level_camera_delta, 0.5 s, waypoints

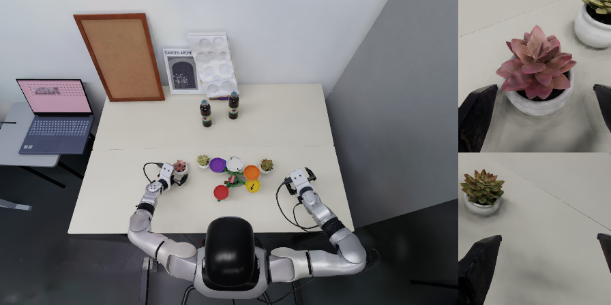R 275 888 340, -10 54 83, 86 -38 35, 82. L -223 998 396, 46 50 73, 85 -3 -52, 81. Camera 1030, 0 90 44, 100 -1 0

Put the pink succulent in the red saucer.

R500500500500500500501 L508515520500499501501
